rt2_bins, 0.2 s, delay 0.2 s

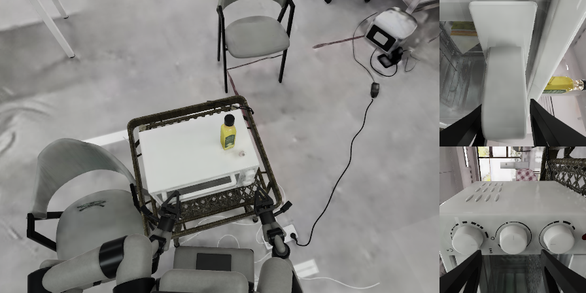R 374 -171 182, 94 33 1, 1 0 -100, 55. L 314 146 263, 97 -23 2, -2 -1 100, 37. Camera 61 -28 1296, 41 2 -91, 7 -100 0

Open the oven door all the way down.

0 128 128 128 128 128 128 96 128 128 128 128 128 128 176
